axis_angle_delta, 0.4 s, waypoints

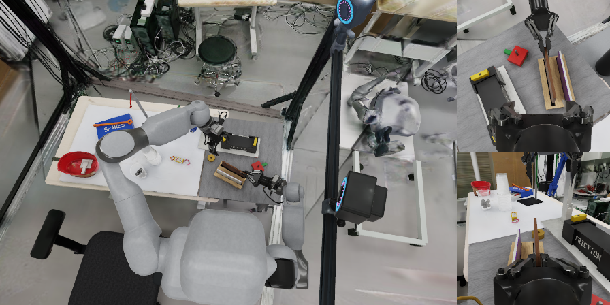R 410 -81 112, 36 84 -41, 92 -39 1, 7. L 496 23 204, -14 -37 -92, -87 49 -7, 88. Camera 62 -32 1294, 36 2 -93, 10 -99 1

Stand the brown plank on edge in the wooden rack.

right position: 0.0 0.2 -1.7; rotation: -0.70 0.61 0.37 0.8; gripper: 0.0
left position: 0.0 0.0 0.0; rotation: -0.41 0.31 0.86 0.1; gripper: 8.7
